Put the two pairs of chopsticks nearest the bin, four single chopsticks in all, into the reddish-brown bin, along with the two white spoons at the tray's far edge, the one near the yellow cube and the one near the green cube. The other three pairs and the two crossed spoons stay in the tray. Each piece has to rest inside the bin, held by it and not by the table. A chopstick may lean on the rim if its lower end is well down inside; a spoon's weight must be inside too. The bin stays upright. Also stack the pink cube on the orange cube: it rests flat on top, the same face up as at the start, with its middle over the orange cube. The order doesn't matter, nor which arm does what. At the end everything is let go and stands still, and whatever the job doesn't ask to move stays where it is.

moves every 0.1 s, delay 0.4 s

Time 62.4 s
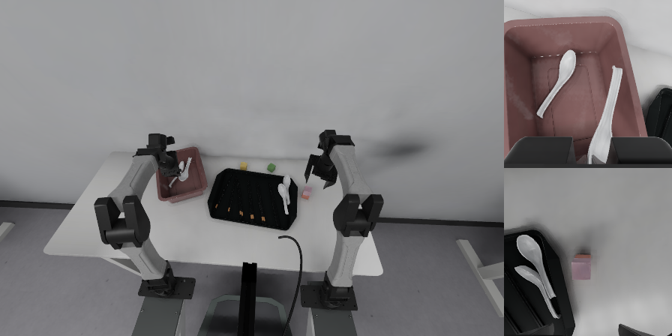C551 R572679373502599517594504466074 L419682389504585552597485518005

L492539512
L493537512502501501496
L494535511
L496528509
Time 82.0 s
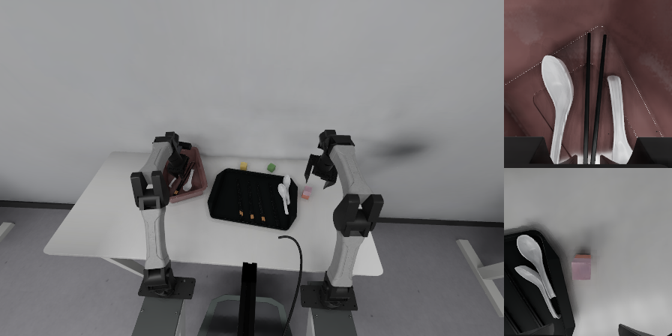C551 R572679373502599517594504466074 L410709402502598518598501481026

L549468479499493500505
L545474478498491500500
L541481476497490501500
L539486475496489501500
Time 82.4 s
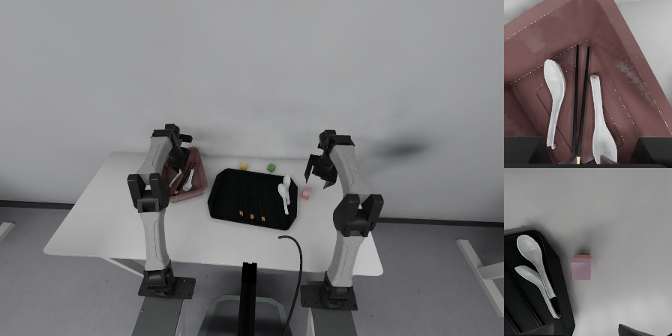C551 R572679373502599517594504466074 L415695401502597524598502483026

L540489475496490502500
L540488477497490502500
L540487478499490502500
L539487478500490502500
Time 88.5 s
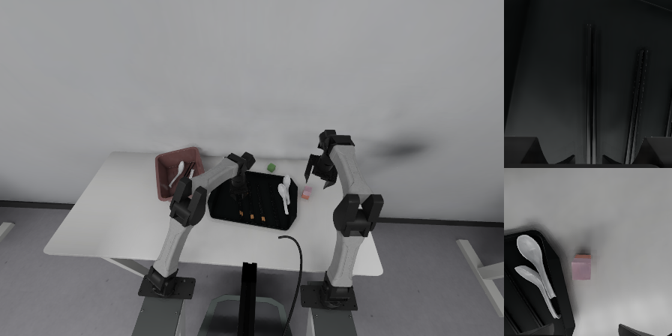C551 R572679373502599517594504466074 L487711374497599513599501513031

L500511503
L500513503
L500514503
L499514503
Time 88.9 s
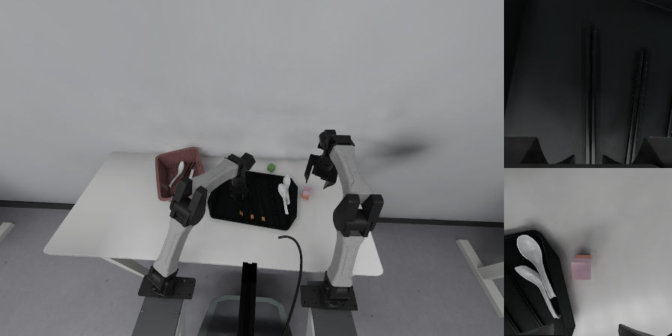C551 R572679373502599517594504466074 L487712374497599514599501513031

L499515501
L499516501
L498517500
L498516501
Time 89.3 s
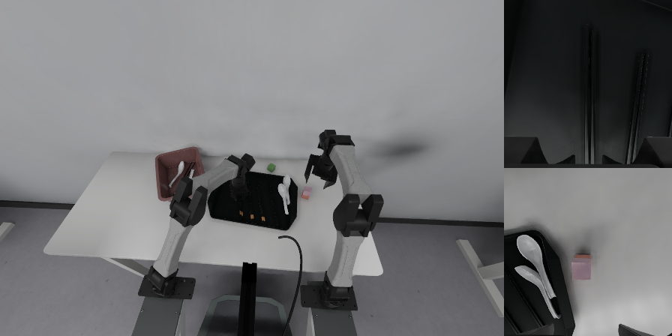C551 R572679373502599517594504466074 L487713374498599514599500513031

L498517501
L498516501
L498516501
L500500500500500500500
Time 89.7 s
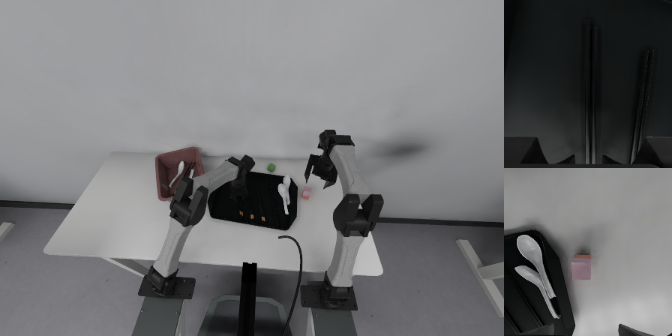C551 R572679373502599517594504466074 L487715374498599514599501513031

hold
hold
hold
L500500500500500500469
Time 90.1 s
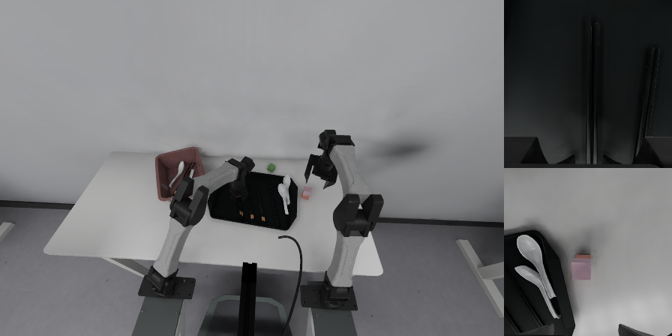C551 R572679373502599517594504466074 L487717374498599514599501513031

L500500500500500500469
L500500500500500500483
L500500500500500500491
L500500500500500500491
L500500500500500500491
hold
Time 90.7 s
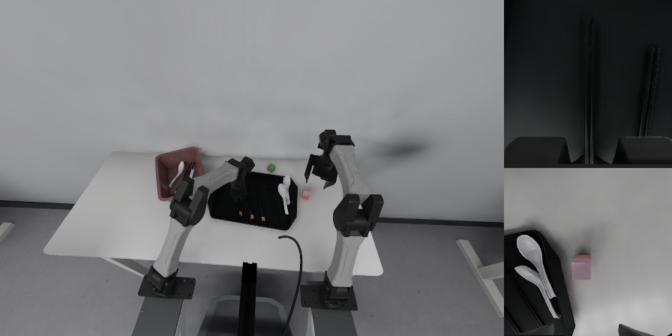C551 R572679373502599517594504466074 L487717374498599514599501513009

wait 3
L502485503
L504469506
L498451511501501499491
L488442510501502500491
L471449505500504501491
L457458502499506502491
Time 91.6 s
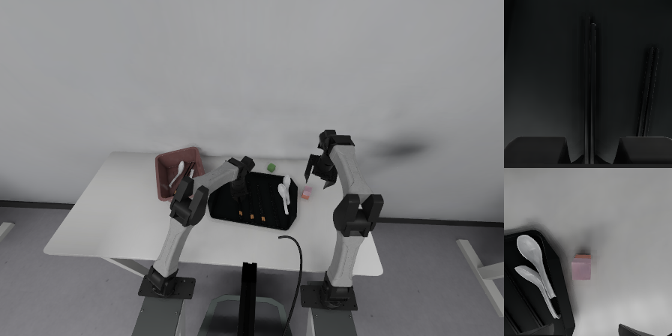C551 R572679373502599517594504466074 L487715374498599514599501513010

L450464499499507502491
L452456502502508500491
L457451504505509498491
L461452506507510497491
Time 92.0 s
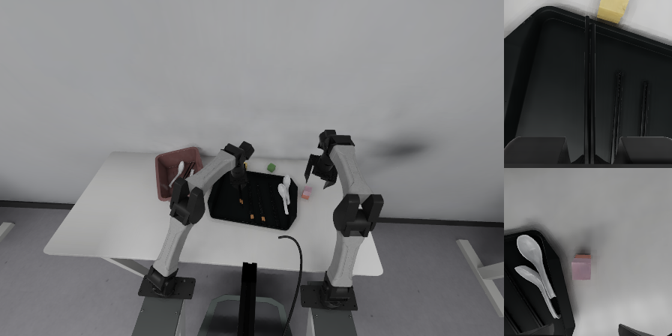C551 R572679373502599517594504466074 L488700380501598520599496512010

L475463503506508497491
L475470504505508497491
L473473505505508497491
L468474507505509498491
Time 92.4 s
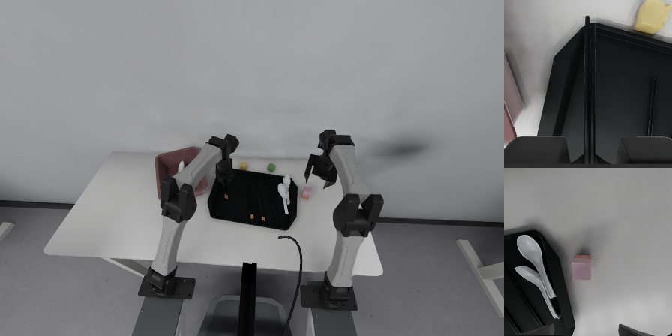C551 R572679373502599517594504466074 L470693383497598518600501508010

L461473509506508498491
L460474510507508498491
L462476509507509498491
L464477510507509498491
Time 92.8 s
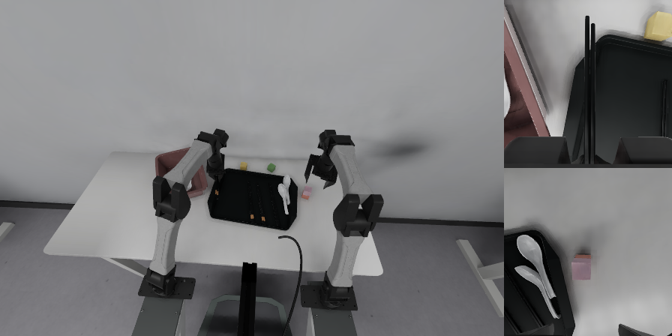C551 R572679373502599517594504466074 L461689386498598519600501502010

L465480511507509499491
L464481513508509499491
L464482514508509499491
L464483515508509499491
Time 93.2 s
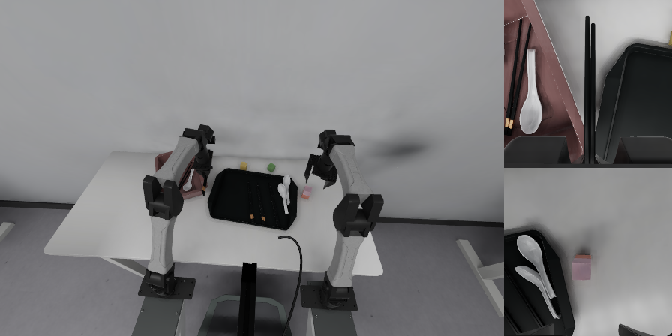C551 R572679373502599517594504466074 L447687389498598520600502498010

L465483517508509499491
L477487513507508499491
L481493511505508499491
L484500508502507499491
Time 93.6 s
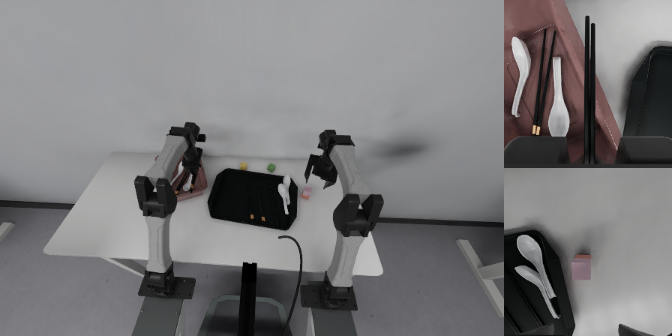C551 R572679373502599517594504466074 L434686392498598521600503493010

L484500509502507499491
L484501509502505499491
L486501505501504499491
L490501504501504498491
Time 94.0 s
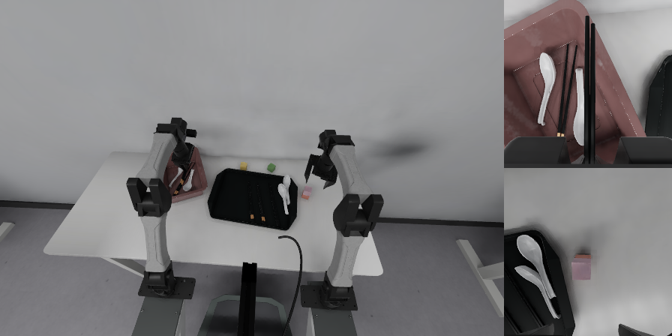C551 R572679373502599517594504466074 L425682396498596527599505489010

L492501504501504498491
L493501504501504498491
L493501504500503498491
L492501504500503498491
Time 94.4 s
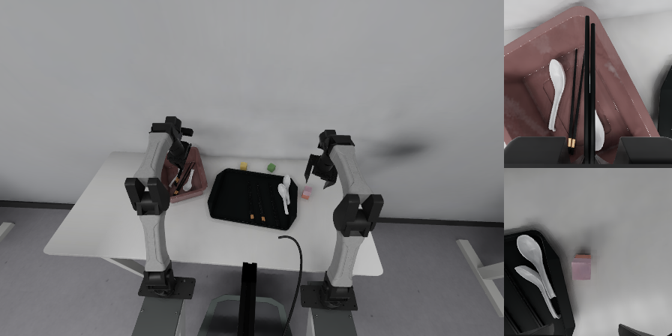C551 R572679373502599517594504466074 L419682398498596528599506486010

L494501503500503498491
L496501500500502498491
hold
hold
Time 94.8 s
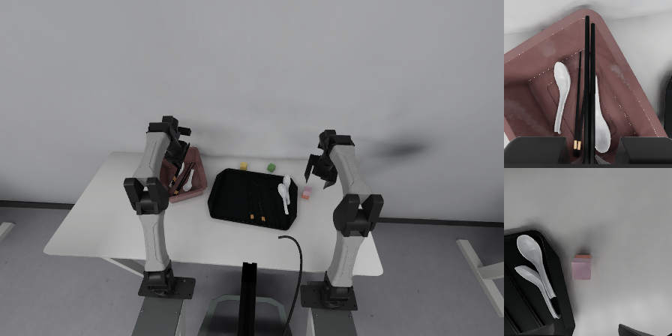C551 R572679373502599517594504466074 L417682400499596529599506484010

hold
hold
hold
hold
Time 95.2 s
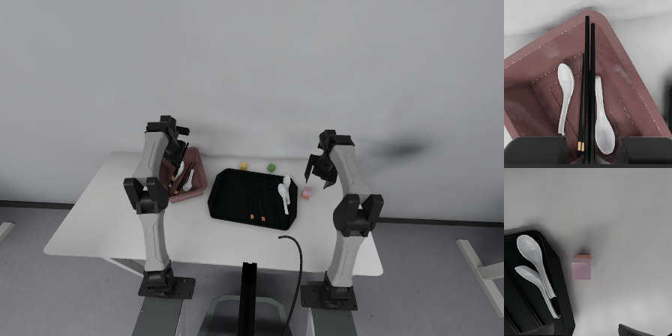C551 R572679373502599517594504466074 L415682400499596529598506483010

hold
hold
hold
hold
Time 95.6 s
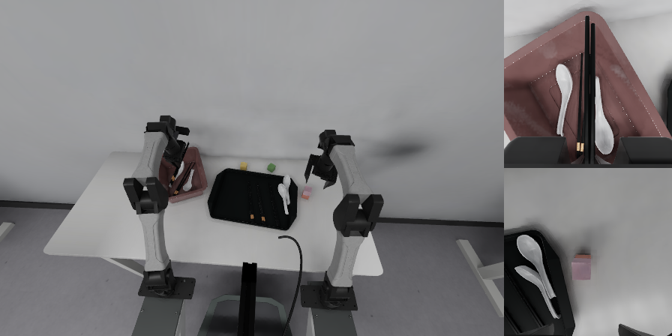C551 R572679373502599517594504466074 L415682400501596529598505482010

L498513500497501500491
L496525500494501500491
L495536502492501499491
L494545503491500499491
L494548503491500499491
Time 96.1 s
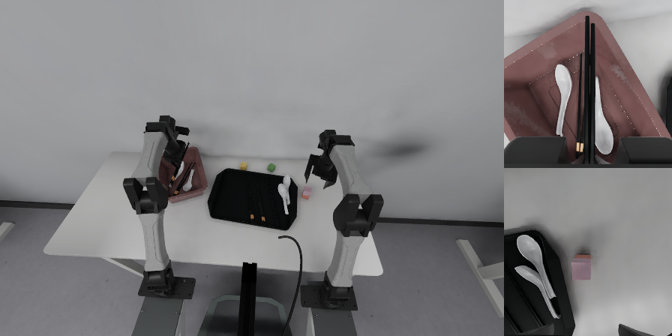C551 R572679373502599517594504466074 L415682400502596529598504482010

L495545504493501499491
L495542507496501499491
L496541508498501500491
L497540509
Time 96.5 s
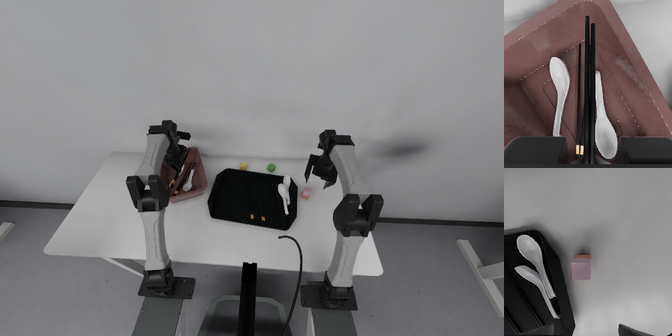C551 R572679373502599517594504466074 L414689400502597523598502481010

L498540510
L498533511
L498527512503500500491
L498517513504500500491
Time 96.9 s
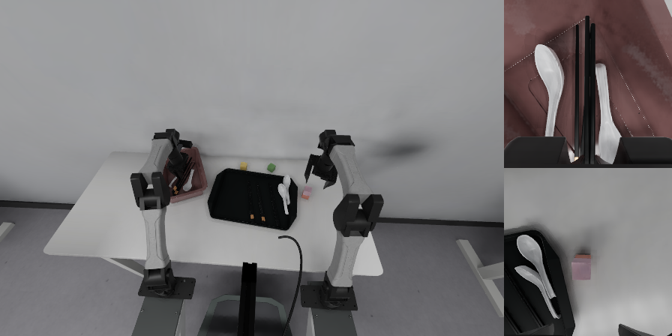C551 R572679373502599517594504466074 L413704398503599512598499480010

L498510511504500500491
L498507508
L499506506
L499504506502500501516
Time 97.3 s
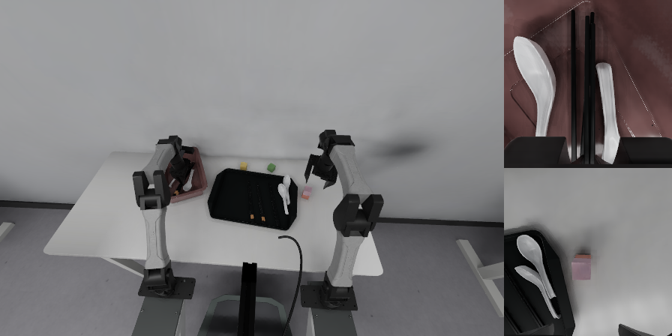C551 R572679373502599517594504466074 L413713398504599511598499480010

L499504505501500501516
L499504504501500501515
L500504503
L500503502
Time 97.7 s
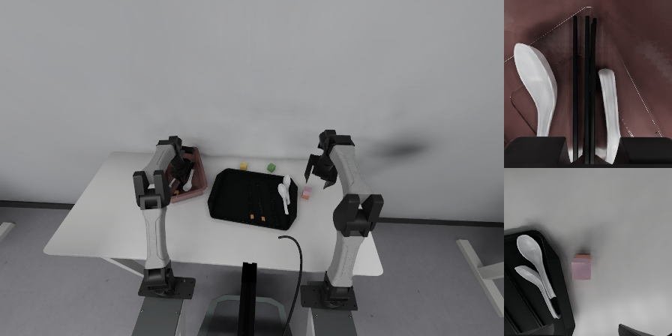C551 R572679373502599517594504466074 L412714400504599513598499480010

hold
hold
hold
hold
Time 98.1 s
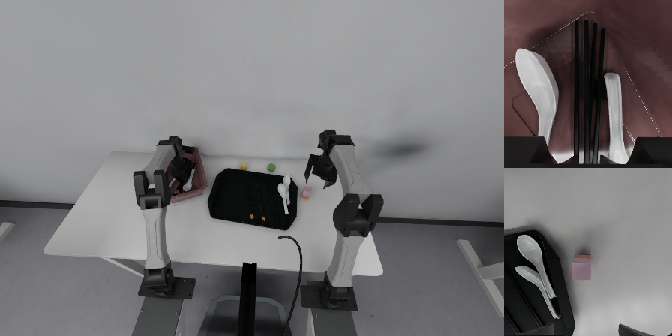C551 R572679373502599517594504466074 L412715401504599514598499480025

L500485498500500500500
L500469498502500500500
L500448496504500500505
L500429494507500500500
L501415485511500500521
L501425485511500500518
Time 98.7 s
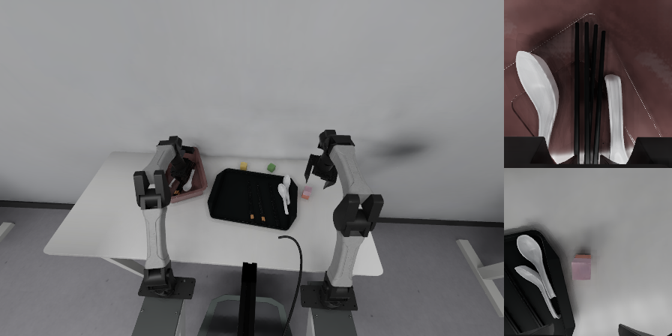C551 R572679373502599517594504466074 L412715401504599514598499480025

L502422478513500499508
L503432470514500497524
L505438460514500495526
L503451473513500495515
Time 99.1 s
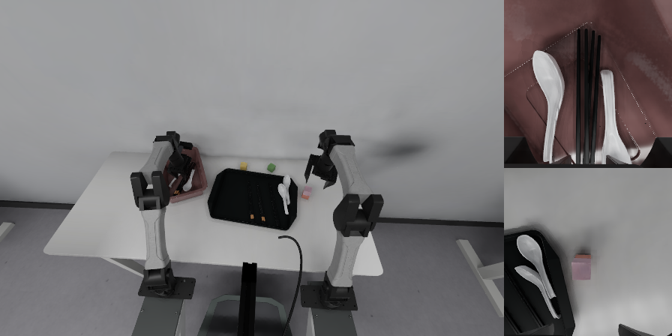C551 R572679373502599517594504466074 L412704400503598518598500480045

L502461493513500497500
L502476505510501498500
L503487504506501498500
L503488501504501498500
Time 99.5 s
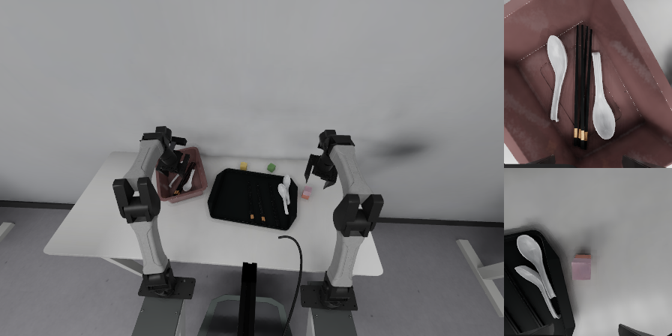C551 R572679373502599517594504466074 L413689390504597525598500481076

L502488500504501498500
L501489499504501499500
L500489499503500500500
L500490499
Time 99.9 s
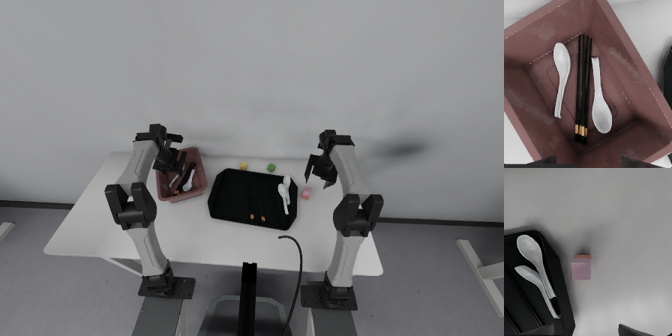C551 R572679373502599517594504466074 L413682389506594532598500481074

L500492500
L499496500
L499497500
L499498500
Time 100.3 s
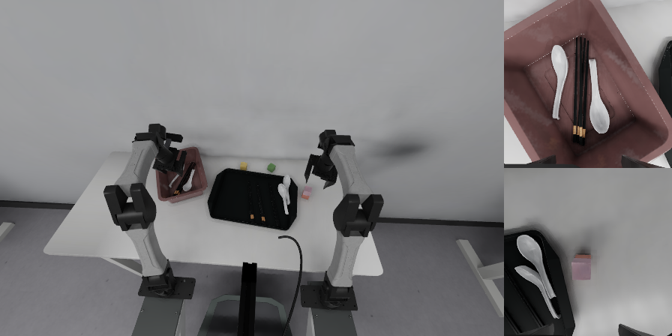C551 R572679373502599517594504466074 L413681389508594534598499480074

L499498500
hold
hold
hold
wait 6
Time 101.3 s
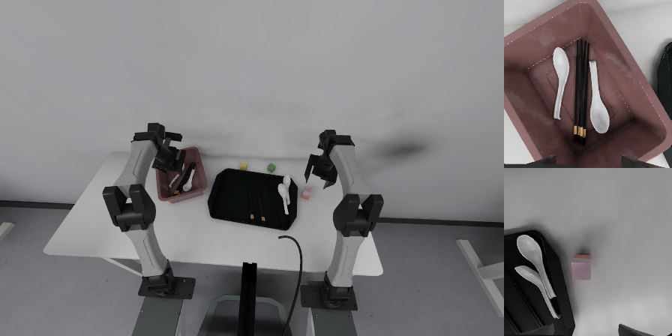C551 R572679373502599517594504466074 L413680389507593535598500480074

hold
hold
hold
hold
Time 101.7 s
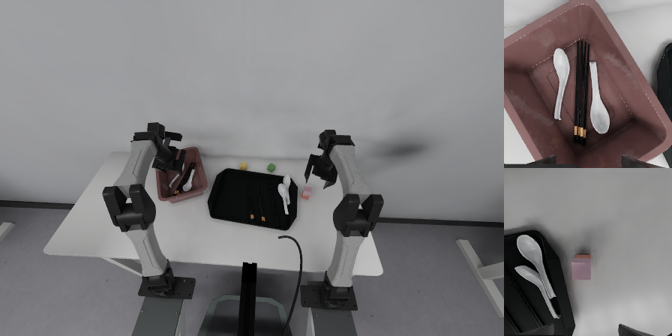C551 R572679373502599517594504466074 L413679389507593536598500480074

hold
hold
hold
hold
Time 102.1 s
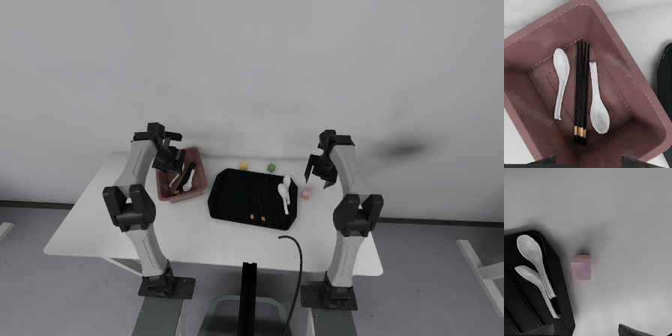C551 R572679373502599517594504466074 L413679389507593535598500480074

hold
hold
hold
hold
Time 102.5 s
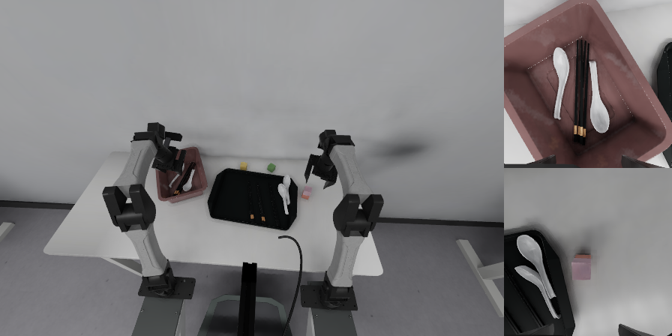C551 R572679373502599517594504466074 L413679389507593535598500480074

done
